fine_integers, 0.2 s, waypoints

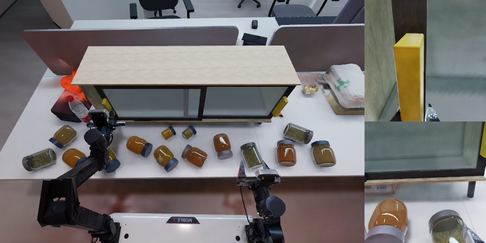R 248 -295 163, 100 5 -6, 4 -100 -6, 88. L 478 344 217, 100 5 1, 5 -100 0, 19. Camera 6 -15 891, 52 2 -85, 2 -100 -1
24804,-29455,16323,-22397,119,-20972,8817,47814,34386,21652,-21854,-560,-22134,1925

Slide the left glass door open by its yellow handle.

24805,-29454,16321,-22398,119,-20970,8817,47733,29849,21463,-22123,-193,-22211,1925
